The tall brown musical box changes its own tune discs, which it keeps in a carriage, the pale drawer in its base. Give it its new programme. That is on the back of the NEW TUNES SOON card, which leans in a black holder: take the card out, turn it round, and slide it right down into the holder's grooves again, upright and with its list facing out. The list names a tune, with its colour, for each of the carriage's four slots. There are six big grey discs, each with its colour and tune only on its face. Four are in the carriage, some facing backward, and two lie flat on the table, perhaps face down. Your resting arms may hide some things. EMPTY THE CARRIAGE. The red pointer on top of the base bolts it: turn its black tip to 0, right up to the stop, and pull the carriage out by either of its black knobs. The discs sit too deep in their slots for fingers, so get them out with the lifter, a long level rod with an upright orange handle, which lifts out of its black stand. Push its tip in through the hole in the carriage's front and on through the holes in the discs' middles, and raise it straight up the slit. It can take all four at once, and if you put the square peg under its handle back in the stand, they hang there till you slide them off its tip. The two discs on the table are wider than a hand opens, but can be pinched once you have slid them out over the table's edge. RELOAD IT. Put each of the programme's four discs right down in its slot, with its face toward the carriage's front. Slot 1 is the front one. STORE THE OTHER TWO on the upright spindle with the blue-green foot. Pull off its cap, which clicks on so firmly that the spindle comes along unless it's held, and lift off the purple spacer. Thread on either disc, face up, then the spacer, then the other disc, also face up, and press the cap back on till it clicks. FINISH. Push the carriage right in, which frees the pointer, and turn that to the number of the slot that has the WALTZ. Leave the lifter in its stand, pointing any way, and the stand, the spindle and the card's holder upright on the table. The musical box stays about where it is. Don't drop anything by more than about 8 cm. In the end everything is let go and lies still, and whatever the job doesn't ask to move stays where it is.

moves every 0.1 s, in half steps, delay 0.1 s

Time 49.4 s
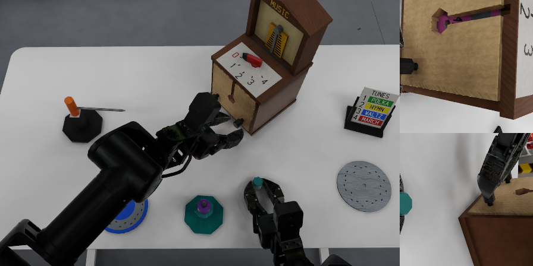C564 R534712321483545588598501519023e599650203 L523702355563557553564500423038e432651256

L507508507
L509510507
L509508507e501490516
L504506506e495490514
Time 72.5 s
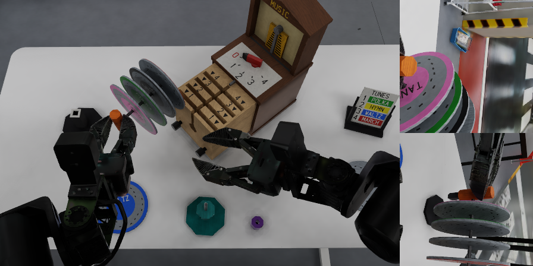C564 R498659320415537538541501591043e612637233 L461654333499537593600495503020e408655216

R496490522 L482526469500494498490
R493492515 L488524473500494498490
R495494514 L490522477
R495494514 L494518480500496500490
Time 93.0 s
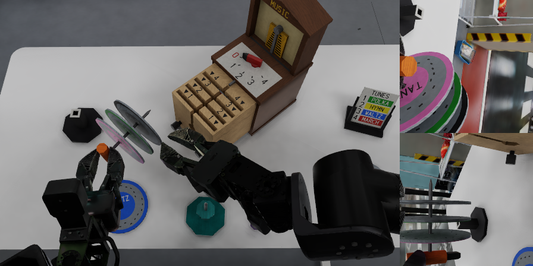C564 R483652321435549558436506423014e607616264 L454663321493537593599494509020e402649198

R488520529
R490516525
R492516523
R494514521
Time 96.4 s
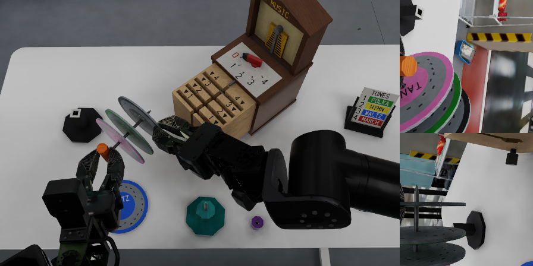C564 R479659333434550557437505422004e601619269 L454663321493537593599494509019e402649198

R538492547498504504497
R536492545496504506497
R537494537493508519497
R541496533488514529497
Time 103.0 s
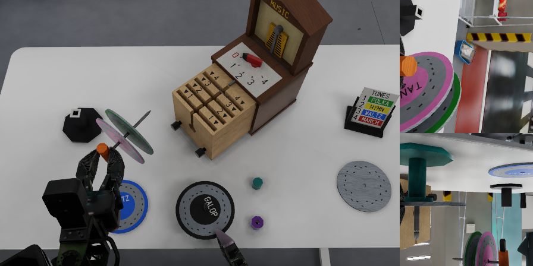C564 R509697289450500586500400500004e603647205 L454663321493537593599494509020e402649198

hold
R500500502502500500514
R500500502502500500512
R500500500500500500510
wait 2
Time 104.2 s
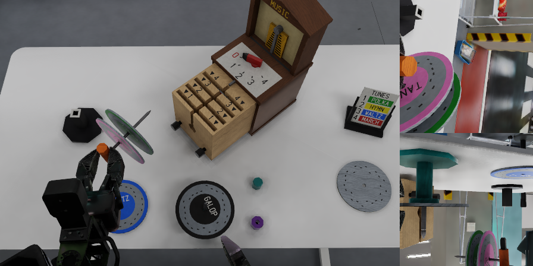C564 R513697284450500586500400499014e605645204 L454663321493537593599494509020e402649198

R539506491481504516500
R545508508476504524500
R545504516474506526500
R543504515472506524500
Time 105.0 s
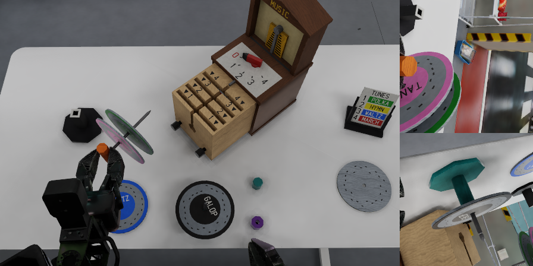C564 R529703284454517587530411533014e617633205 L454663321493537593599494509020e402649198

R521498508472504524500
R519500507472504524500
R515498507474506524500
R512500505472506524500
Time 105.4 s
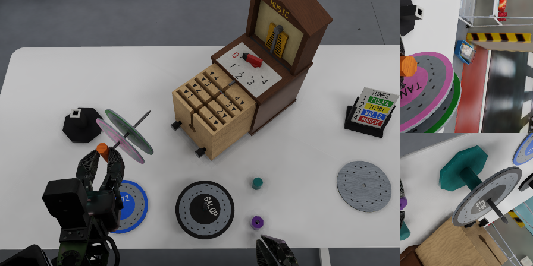C564 R534704286454526585547426549014e622627208 L454663321493537593599494509020e402649198

R510498503472504526500
R510498505472504526500
R512500505472506524500
R514502505474506522500
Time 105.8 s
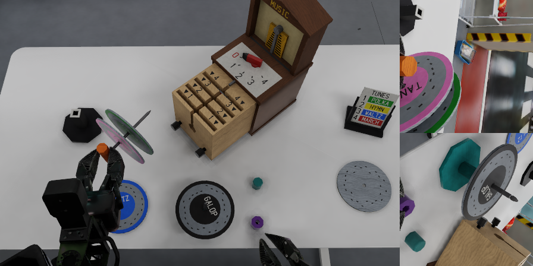C564 R536704287451535580562449560014e625622210 L454663321493537593599494509020e402649198

R510502503474504522500
R512504503472504522500
R517504507472506522500
R519506507472506522500
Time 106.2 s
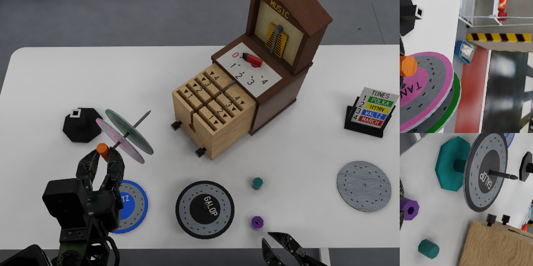C564 R537704287447542574571475566014e627618212 L454663321493537593599494509020e402649198

R519508507472506522500
R521508506474506522500
R514506505485504511500
R510506503
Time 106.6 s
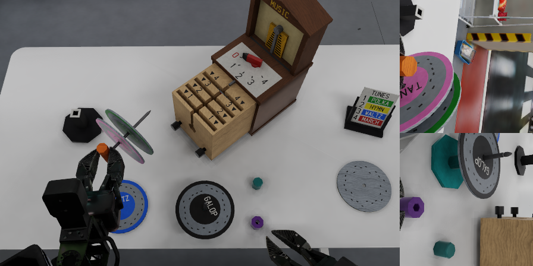C564 R539705288442546567576500565014e628614214 L454663321493537593599494509020e402649198

R506504502
R504502502
hold
hold
R493510509500500500534
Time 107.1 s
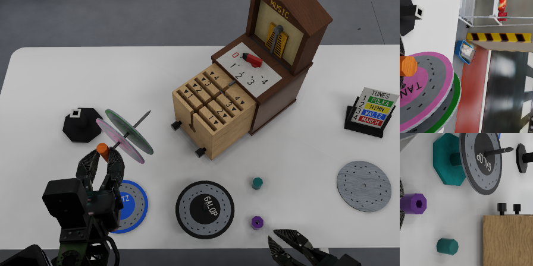C564 R540705288442547567576500565014e628614214 L454663321493537593599494509020e402649198

R485518517500500500534
R482518522500502500526
R484514521500502500510
R485510517
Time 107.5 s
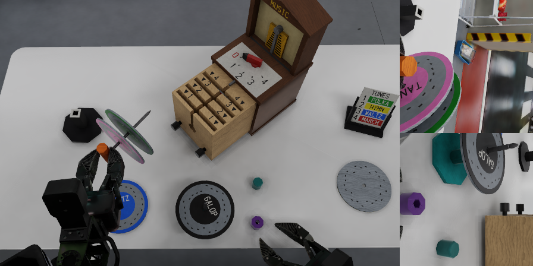C564 R537708291443547567576500565045e626618213 L454663321493537593599494509020e402649198

R487510515
R489510513
R491510513
R493508511
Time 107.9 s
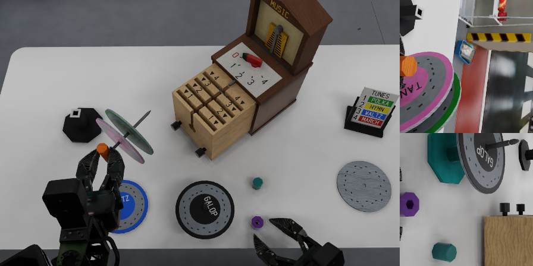C564 R534710293443547567576501565047e625622213 L454663321493537593599494509020e402649198

R493508511
R493508511
R493508511
R493508511
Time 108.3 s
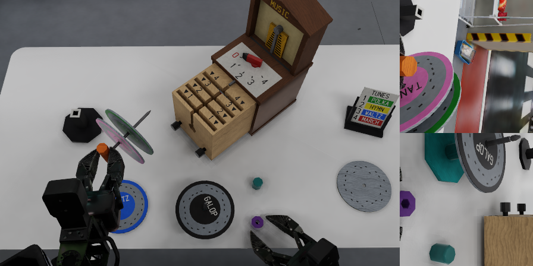C564 R533711295443547567576501565047e623625214 L454663321493537593599494509020e402649198

R493508511
R494506506
R498504502
hold
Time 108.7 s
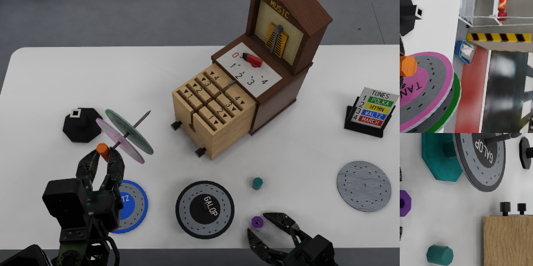C564 R532712297443547567576501565047e622627214 L454663321493537593599494509020e402649198

hold
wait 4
R500500500500500500460
R500500500500500500460
R500500500500500500462
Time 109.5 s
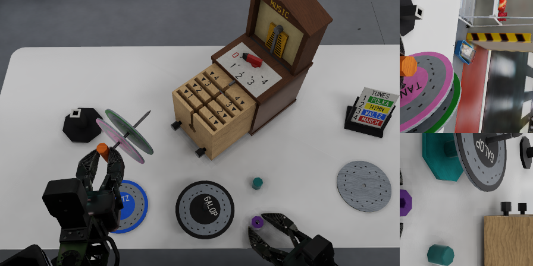C564 R532712297443547567576500565032e622627214 L454663321493537593599494509020e402649198

R500500500500500500475
R500500500500500500475
R500500500500500500475
R500474500
R500448500
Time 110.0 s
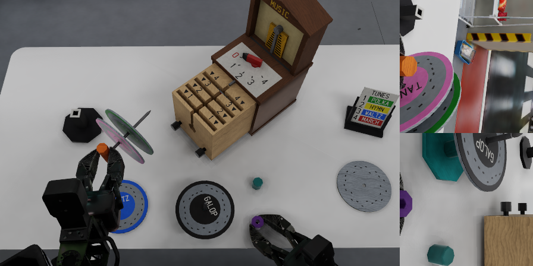C564 R532712297443547567576500564026e623626214 L454663321493537593599494509020e402649198

R478414504502508502490
R462402503502514502490
R440406501500514504490
R434420503500516504490
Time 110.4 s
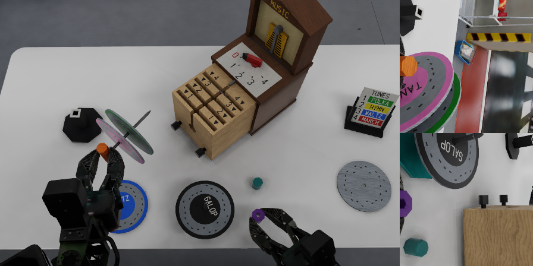C564 R530699298450548572581499558026e625621215 L454663321493537593599494509020e402649198

R430428508502516506490
R430432508502516506490
R436440507502516506490
R436440505502516506490
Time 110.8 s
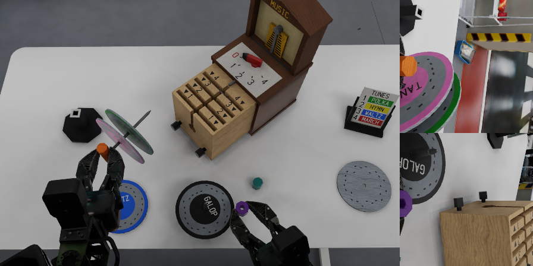C564 R520689300460548578588498547026e620629215 L454663321493537593599494509020e402649198

R446452502500516506490
R448452502500516506490
R456462501500516504490e439562491
R458462501502516506490e437558489
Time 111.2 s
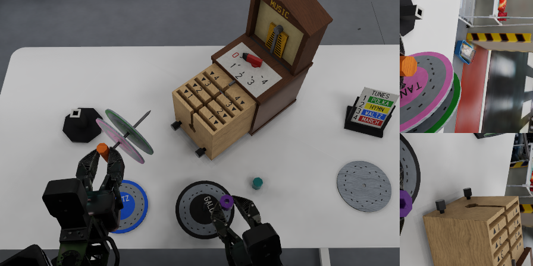C564 R512682301470548582594497535026e610642216 L454663321493537593599494509020e402649198

R468468503502518506490
R468474499500516506490
R472480500500516504490
R476488500500516502490
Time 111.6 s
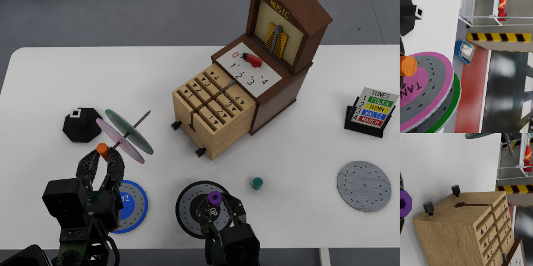C564 R507678302480547586597499523026e599651214 L454663321493537593599494509020e402649198

R482500499500508502490
R484506499
R492512501
R494514498
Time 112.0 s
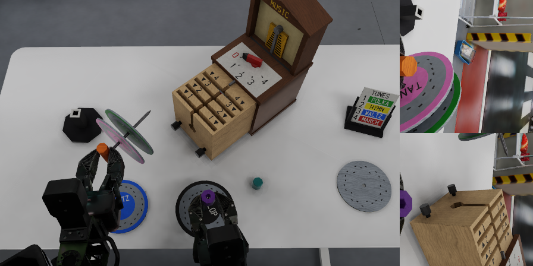C564 R504678302484547587598500518026e592655214 L454663321493537593599494509020e402649198

R496514498
R496516498e491504491
R496510498e491504491
R500506498
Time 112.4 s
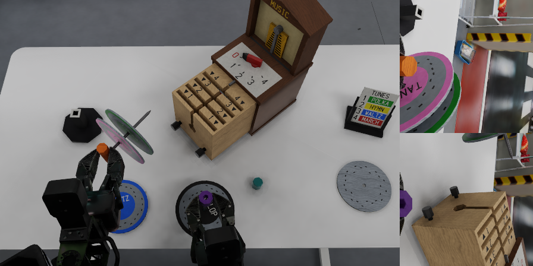C564 R503680302484546587598500518026e592655213 L454663321493537593599494509020e402649198

hold
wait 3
R500506498
R500512496
R498518494
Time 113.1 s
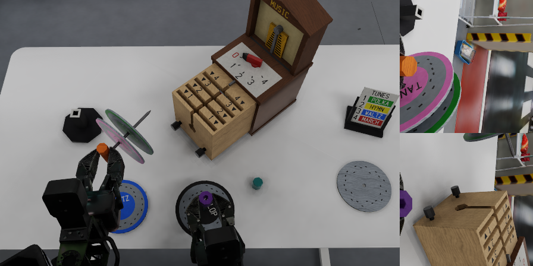C564 R503681302484546587598500518026e591656212 L454663321493537593599494509020e402649198

R498522494
R500522496
R500520496
R500522496
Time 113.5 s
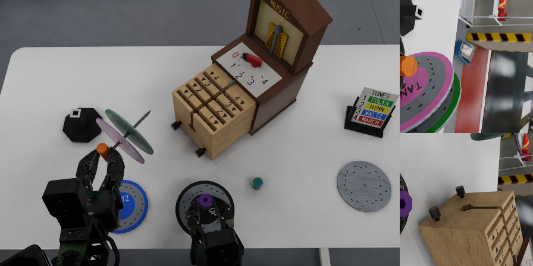C564 R503684302484546587598500518026e591655211 L454663321493537593599494509020e402649198

R500526496
R500528496
R500524496
R500520496
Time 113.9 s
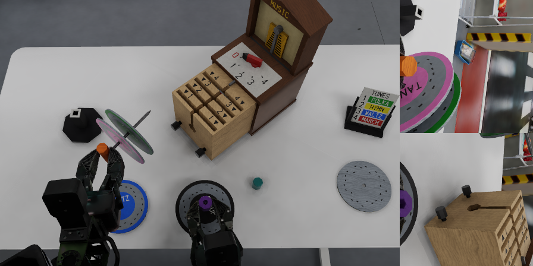C564 R503689302484546587598500518026e591655210 L454663321493537593599494509020e402649198

R500518496
R500512496
R500512496
R498514498
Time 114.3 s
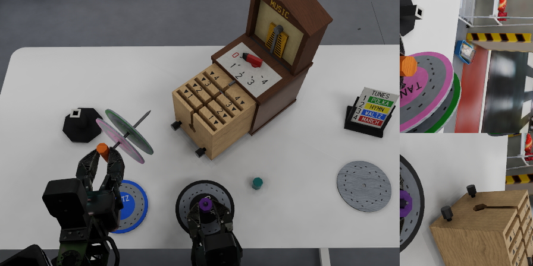C564 R503691302484546587598500518026e591655210 L454663321493537593599494509020e402649198

R498514498
R500512498
R498512496
R498512496
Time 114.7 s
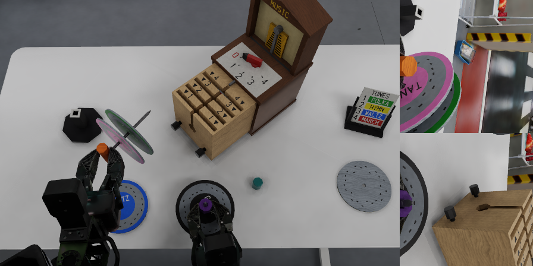C564 R503693302484546587598500518026e591655210 L454663321493537593599494509020e402649198

R498506496
hold
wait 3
R498500498498500500517
R500500498498500500517
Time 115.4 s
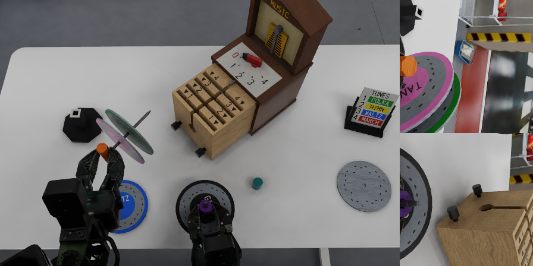C564 R503695302484547587598500518026e591655210 L454663321493537593599494509020e402649198

R500498500500500500514
R500496502500500500507
hold
R500496502
